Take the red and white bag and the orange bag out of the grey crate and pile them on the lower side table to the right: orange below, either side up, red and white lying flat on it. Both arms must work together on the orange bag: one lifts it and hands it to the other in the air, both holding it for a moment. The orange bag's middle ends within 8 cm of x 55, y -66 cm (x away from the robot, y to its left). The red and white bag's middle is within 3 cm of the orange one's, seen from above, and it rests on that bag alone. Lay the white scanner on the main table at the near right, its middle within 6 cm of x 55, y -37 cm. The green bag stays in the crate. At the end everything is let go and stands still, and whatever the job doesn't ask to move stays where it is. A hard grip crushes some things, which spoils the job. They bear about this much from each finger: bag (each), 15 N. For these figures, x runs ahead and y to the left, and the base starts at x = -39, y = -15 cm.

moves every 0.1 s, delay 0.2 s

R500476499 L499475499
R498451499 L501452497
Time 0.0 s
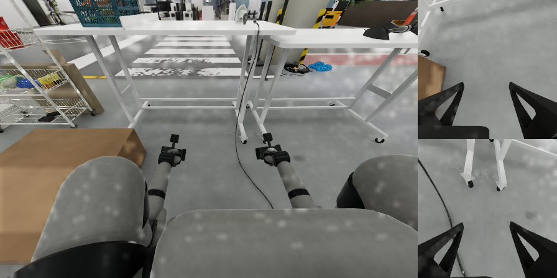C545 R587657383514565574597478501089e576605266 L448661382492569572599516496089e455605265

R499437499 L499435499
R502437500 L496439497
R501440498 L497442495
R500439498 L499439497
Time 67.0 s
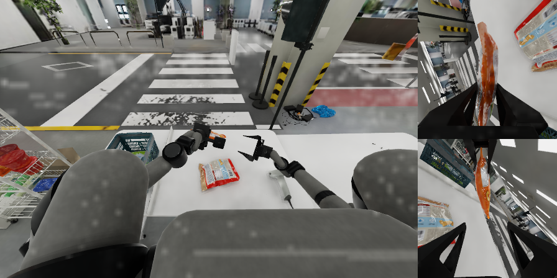C544 R539622364410501544529425560079e593594267 L498609365530565570473576441034e425584262

R494500500503497500500 L509501500
R495501500 L506500500
R497500500 L502498502e499496505
R497500500 L500498502e498495504
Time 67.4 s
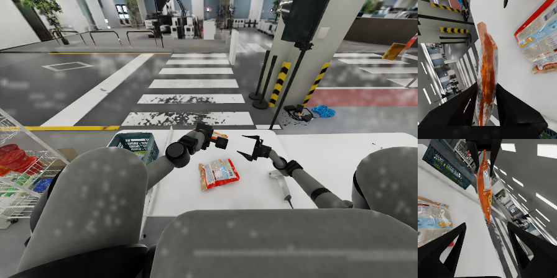C544 R538622364409499542528424559079e591594270 L500609365531564570473576442034e425584263

R497501500 L501498501
R497500500
R499500500
hold
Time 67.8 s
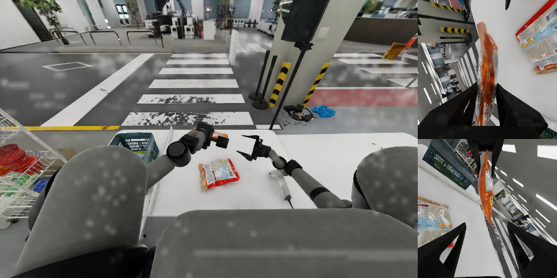C544 R537621365409499542528424559079e591594270 L500609366530564570473577442034e425583264

hold
hold
hold
hold
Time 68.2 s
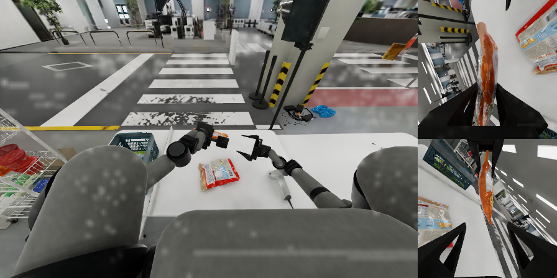C544 R537621365409499541527424559079e590595271 L500609366530564570473577442034e425583264

R489501504500500500491
R478501510500500500491
R472500514500501501495
R472499514
R476501512
R480501511
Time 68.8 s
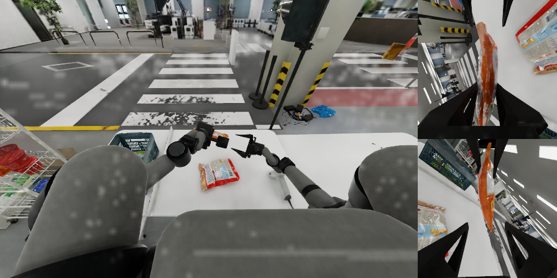C544 R526622369409500541526423558070e585596273 L500609366530564570473577442034e425583264

R487500508
R489500507500501501486
R491501506499501501486
R491501506499501501493
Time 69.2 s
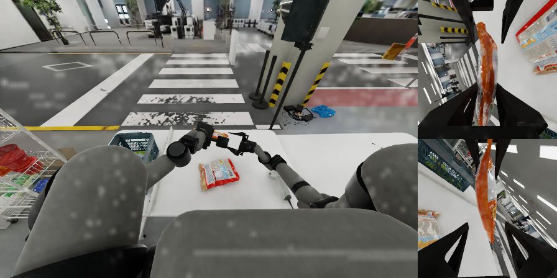C544 R521621371409500541526423558063e581597276 L500609366530564570473577442034e425583264

R494500504
R495502504500501500491
R494502504500501500491
R493501505499501501495
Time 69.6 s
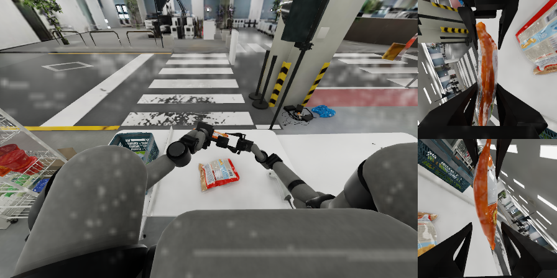C544 R518622373409500541526423558049e578597277 L500609366530564570473577442034e425583264

R494500505
R495501504
R498502502
R500502502
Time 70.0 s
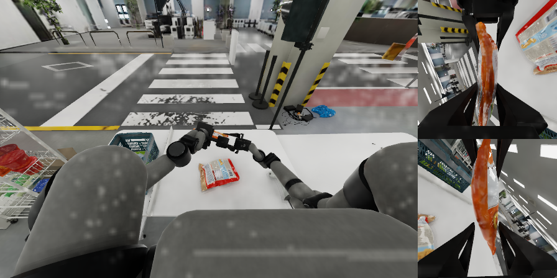C544 R516621374409500541527423559046e577597278 L500609366530564570473577442034e425583264

R500502501
hold
hold
hold
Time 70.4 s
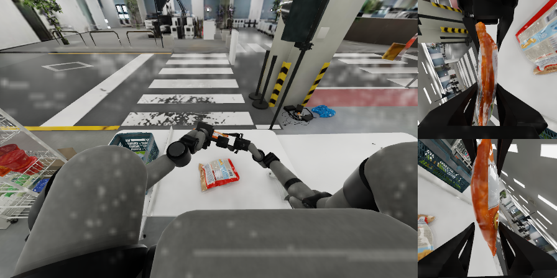C544 R516622374409500541527424559046e577597279 L500609366530564570473577442034e425583264

R500502500500500500496
hold
R499501500500500500495
R499500501500500500495
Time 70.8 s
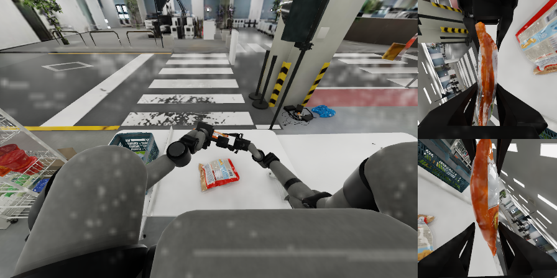C544 R516622374409500541527424559041e577597279 L500609366530564570473577442034e425583264

R499500500500500500495 Le496492505
R499500500500500500495 Le495491505
R499501500500500500495
R499500500500500500495
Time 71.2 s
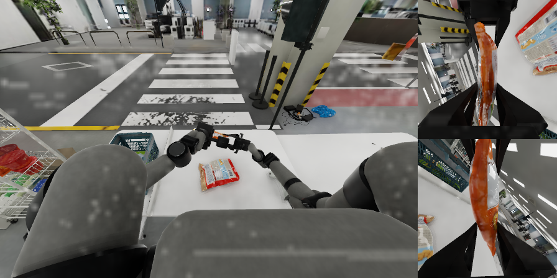C544 R516622374409500542527424559035e577597279 L500609366531564570473577442034e425582265

R499501500500500500495
R499501500500500500495
R499501500500500500495 Le496492504
R499501500500500500495 Le496492504
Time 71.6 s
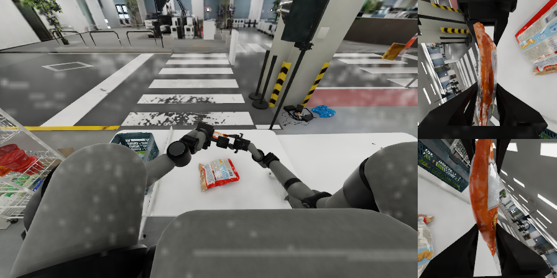C544 R516622374409500542527424559029e577597279 L500609366531564570473577442033e424580266

R499500500500500500495
R500500500500500500508
hold
hold
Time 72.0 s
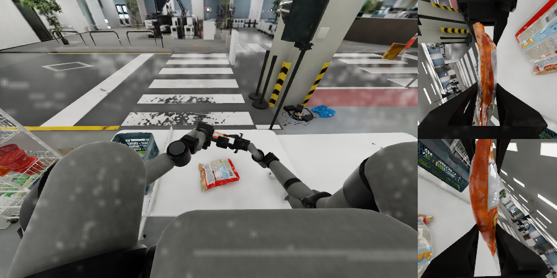C544 R515622375409500542527424559029e577597279 L500609366530564570473577442033e424579266

hold
hold
hold
hold
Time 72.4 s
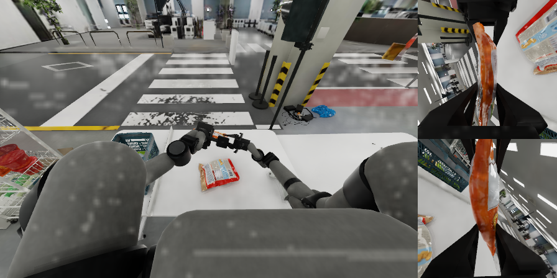C544 R515621375409500542527424559029e577597279 L500608366530564571473577442033e423579266

L500501500500500500540
L500501500500500500540
L500502499499500500534
L500503499499500500514
L500503499499500500505
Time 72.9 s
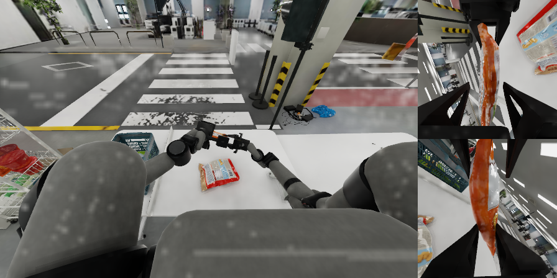C544 R515621374409500542527424559029e577597279 L500608366531564571473577442074e423579267

L500502500
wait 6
R513498494 L495492490
R526495487 L490483480
R531497487 L490481479
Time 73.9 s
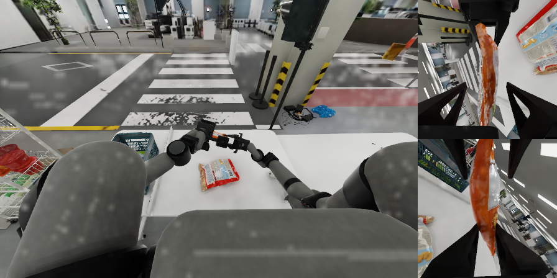C544 R516619373409498541527423558029e580597277 L500606364531563571474577442078e421575266

R533502487 L489490482e479454503
R533498485 L490495481e480436510
R529496488 L488490489501500502500
R532496490501504497500 L487493496496496499500
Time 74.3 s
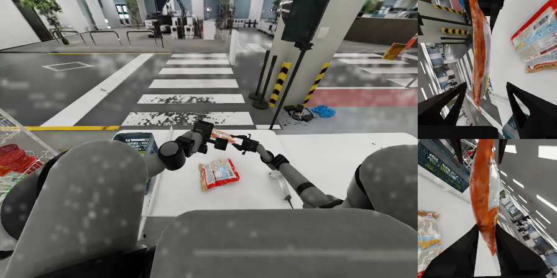C544 R527618368408500540526424559029e587596271 L498604355533566568474575440079e416566265

R532497486502505494500 L493503490489495495500
R526498490502505496500 L497504490491497496500
R527505489501508493500 L496506494492496496500
R531503487502512489500 L496512492488495494500e500488504
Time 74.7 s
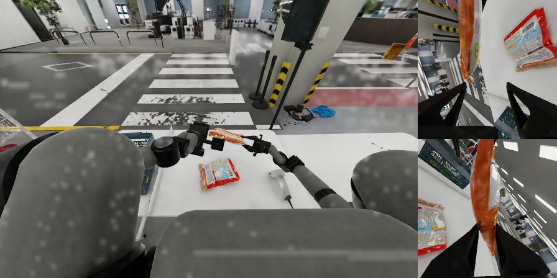C544 R540616364412505547525420555029e596594261 L494604352531572562481569430079e413552267

R521502488502508492500 L497509495492497496500e501486505
R524508488501508491500 L495508499493496498500
R527506487502511489500 L497513496489495495500
R535502484504513486500 L496521493485494493500
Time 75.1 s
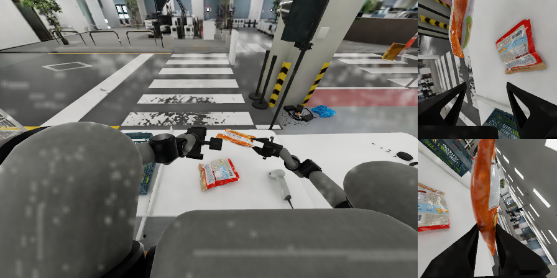C544 R548615361419512557523416549029e602593251 L493608349533577554488560421079e413549267

R535506483503513486500 L496523492484494493500e502498505
R532507481502512487500 L498523491484494493500e503496506
R532507482502513487500 L498518494486494494500
R533506483503513487500 L500516496487494493500
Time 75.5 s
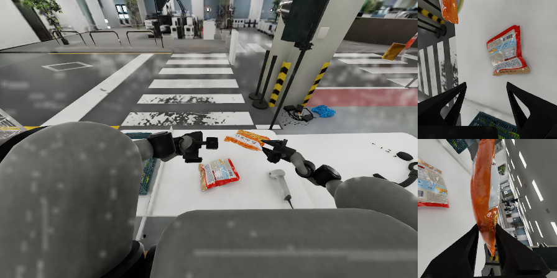C544 R563614356434522572514410540029e605591237 L490619345536585538502540408079e413550268

R532506483503512487500 L499518494486494493500
R520506489501508492500 L500514493491497495500
R520504490502508493500 L501513493491498495500e502500503
R528503488504510490500 L500515494488496494500e503501505
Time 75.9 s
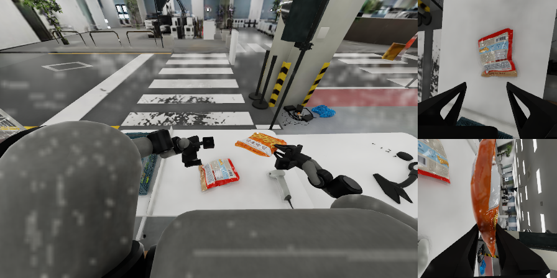C544 R575616350451529582504407536029e604590225 L489625343540587527513524404079e414550270

R526501491503508492500e483509482 L497513497491496497500
R524507489501508494500e479512483 L501511495491497496500
R530505488503510491500 L501514493488496494500
R528501491503509492500 L499514495490497495500
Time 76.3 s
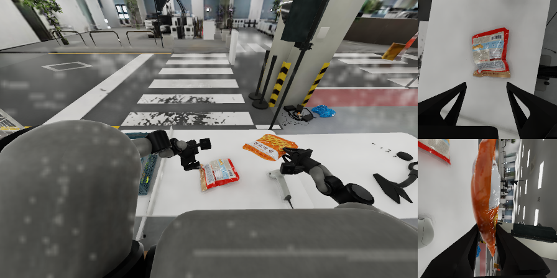C544 R584616347463531588496405532029e600591218 L488629341545588517519510402079e415551271

R527505489501510497500 L501507497496499497500
R532504489500513499500e474514488 L504500499
R532504490500513500500e471517491 L503499501
R531506489500512501500 L502499501
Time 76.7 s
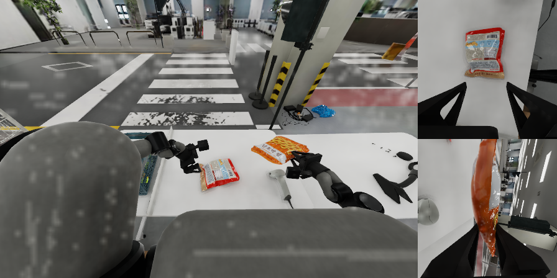C544 R598617342481531593495405531029e593594213 L487633339548587511522500403079e415553271

R534506488500512500500 L503499501
R536508488499512500500 L503499501
R537510488499512500500e476514502 L502500501
R538511488499512500500e474516505
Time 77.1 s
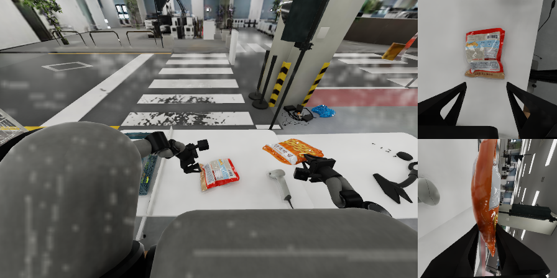C544 R608618339493531595498405531029e586598211 L487633340548587511522500403079e415553271

R539509488500513501500
R525503494500508500500
R525504494500508500500
R532507491500510500500e484512511
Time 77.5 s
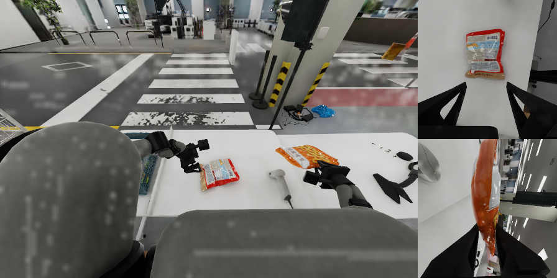C544 R621622334507532594504405532029e578602212 L488633340548587511522500403079e415553271

R541509488499513500500e481514514
R525507492500509501500
R523505493500508500500
R531506491500510500500
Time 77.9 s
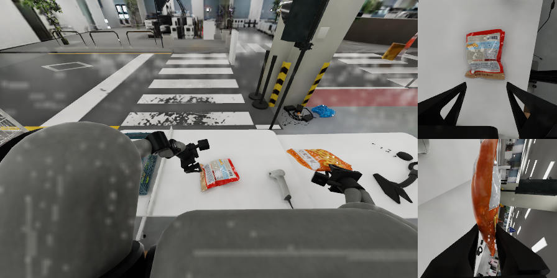C544 R632624331519533592508406532029e575604215 L488633340548587511522500403079e415553271

R540508488500513500500e493508515
R525506492500508500500e491508514
R523507494500508500500
R528511492500511500500
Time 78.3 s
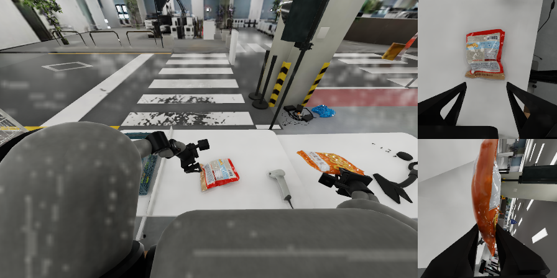C544 R644627328531534589512406531029e573606217 L488633340549587511522500403079e415554271

R533513489500513500500
R528518489500511500500
R527521491500510500500
R521518493500508500500
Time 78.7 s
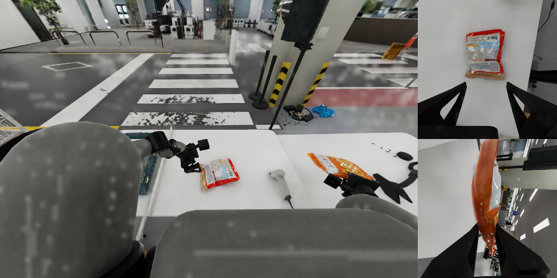C544 R654631324543534583516406531029e572607222 L488633340549587511522500403079e415554271

R516521494501506500500e500504513
R515526494501505499500e502503514
R512526495500504500500
R507527496500504500500
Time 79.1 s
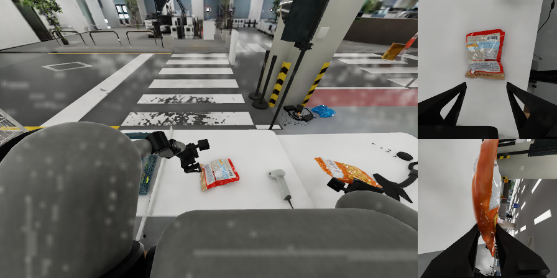C544 R662640321552534579518406529029e573608226 L488633340549587511522500403079e415554271

R507528497501504500500
R505528498501503500500
R506529495500504499500
R507525497500504499500
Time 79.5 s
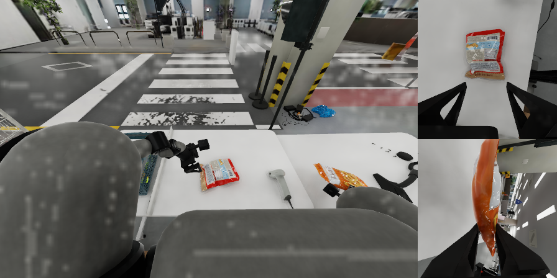C544 R664653318555535576522406528029e574609230 L488633340549587511522500403079e415554271

R506522500501503499500
R506513500
R505510500
R504509501
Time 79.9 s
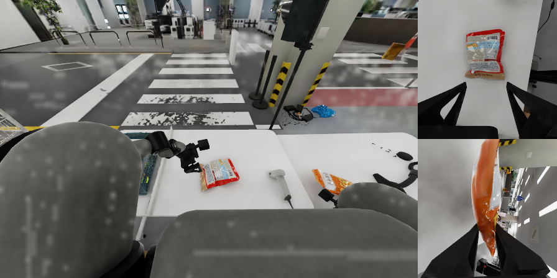C544 R665663317558535573523406526029e576609235 L488633340549587511522500403079e415554271

R503510502
R502509501500500499500
R502506501
R502505502
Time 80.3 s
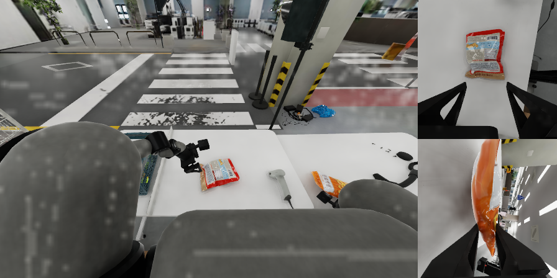C544 R666667316559535573523406526029e578608238 L488633340549587511522500403079e415554271

R502506502
R502506501
R501506501
R500505500
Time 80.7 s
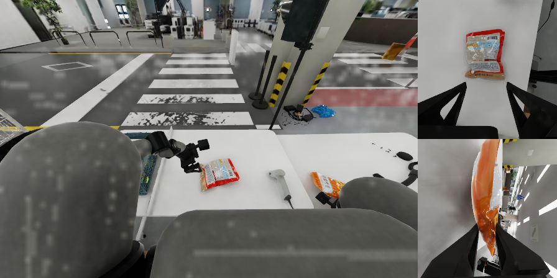C544 R667669317559533573522406525029e579608240 L488633340549587511522500403079e415554271

R499504500
R499504499
R499504499
R499504499
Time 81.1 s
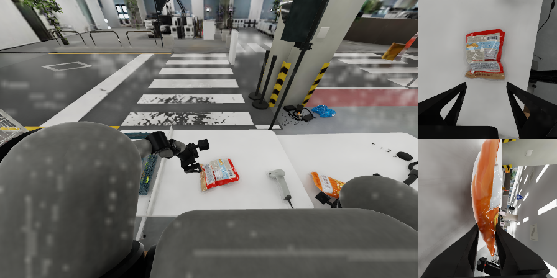C544 R667669317560533573521406525029e580607241 L488633340549587511522500403079e415554271

R499504499
R499503499
R499503500
R499502500
R499502500
hold
R501496502499500501514
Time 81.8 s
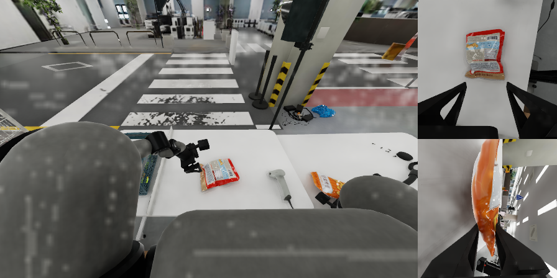C544 R667669317559533573521406525029e580607241 L488633340549587511522500403079e415554271

R502492503498500502508
R504486505499501501536
R506486502499501501532
R500500497494501506530
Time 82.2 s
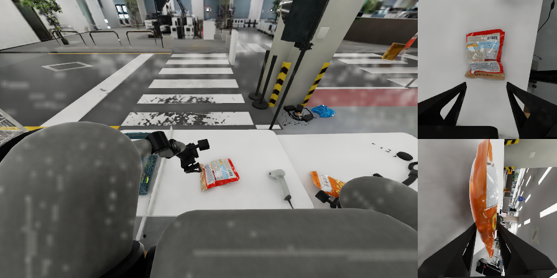C544 R667666319558536574522407528049e580608239 L488633340549587511522500403079e415554271

R499510493489502510514
R495512490489502510512
R494511488490502510506
R490507482493502507500
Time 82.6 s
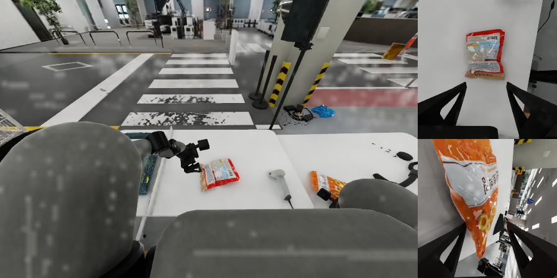C544 R666669318553552567531415542082e578608236 L488633340549587511522500403079e415554271

R486504477495502505500
R483499475496501504506
R485494475496501504506
R492469486498498503500
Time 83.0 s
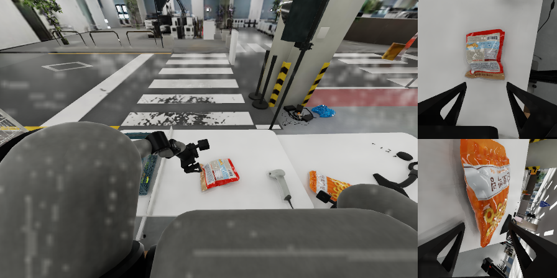C544 R660671311548562562537422550086e574609230 L488633340549587511522500403079e415554271

R497451495498496502500
R500440500499494501500
R498441501499493502500
R499440502498493501500
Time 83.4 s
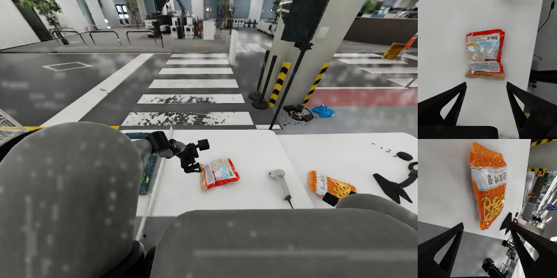C544 R658655307543567561538426555089e570608221 L488633340549587511522500403079e415554271

R498441501498493501500
R497440503499492501500
R498440503498492501500e511497504
R499464502499496500500e506500506
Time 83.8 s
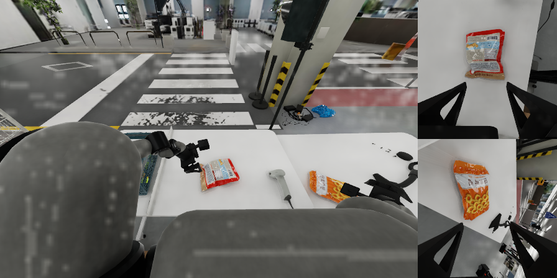C544 R657631308535570563535428560089e573606218 L488633340549587511522500403079e415554271

R499485505
R497498504
R501497500
R501498500
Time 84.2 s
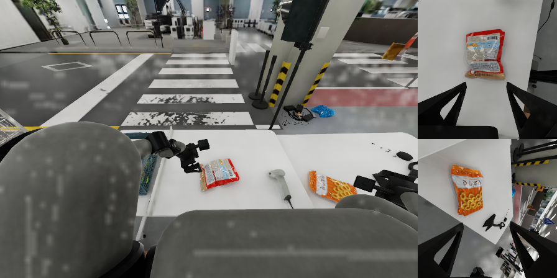C544 R657622308532571562532430564089e575605219 L488633340549587511522500403079e415554271

R500498500
hold
hold
hold
hold
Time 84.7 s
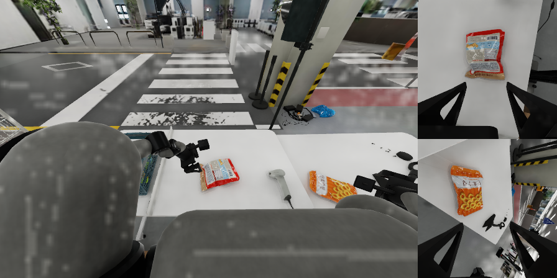C544 R657622308532571563532429563089e575604218 L488633340549587511522500403079e415554271

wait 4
R487498507501492500500
R473495514501484500500
R479498511500487500500
R479496512501487500500e502502505
R472497515501483500500e502502506
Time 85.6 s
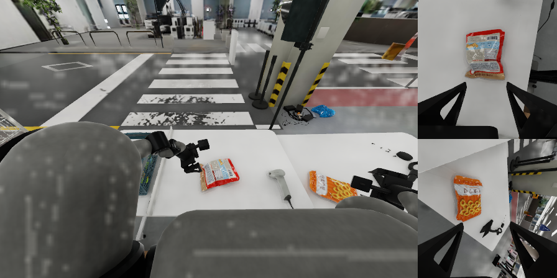C544 R650620312523569568524428565089e576604218 L488633340549587511522500403079e415554271

R480498510501489500500
R480499510500489501500
R472498514501483501500
R478499511500487500500
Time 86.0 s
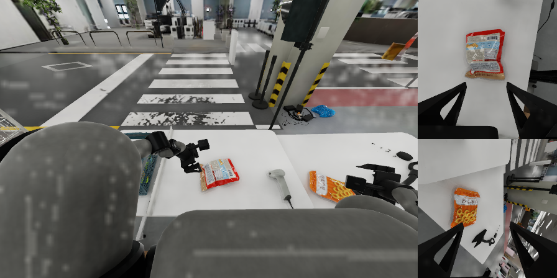C544 R640618317508567574510426566089e578603218 L488633340549587511522500403079e415554271

R480499510500488499500e505502508
R472497514501484500500e507501510
R479498512501488501500
R481498511500488500500
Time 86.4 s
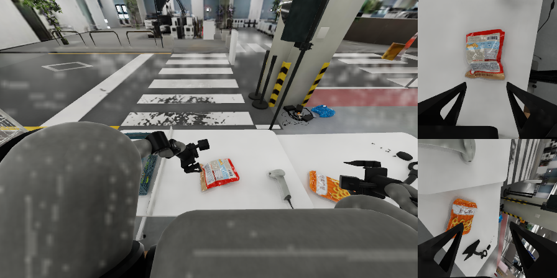C544 R630617321494566575498425566089e581603219 L488633340549587511522500403079e415554271

R473498514500483500500
R478497512500486499500
R480497511501487499500
R473498513501484500500e513498511
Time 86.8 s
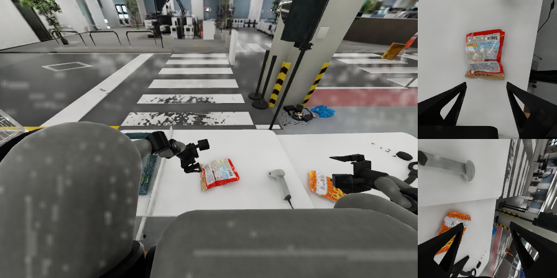C544 R621615326479564574486424563089e585601222 L488633340549587511522500403079e415554271

R479499511500488500500e510499511
R480497511501488499500
R473500512501484499500
R478501511501487499500
